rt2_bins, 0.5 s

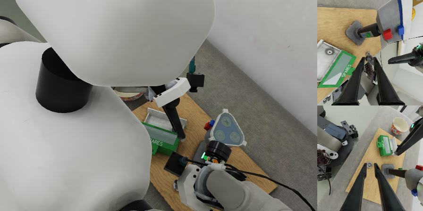R 170 -53 125, -12 67 -73, 89 40 22, 14. L 240 35 113, 0 -70 -71, -26 -69 68, 18. Camera -46 -261 819, 34 44 -83, 79 -61 0

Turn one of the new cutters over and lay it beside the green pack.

0 129 125 144 174 139 117 173 115 113 139 79 126 128 255
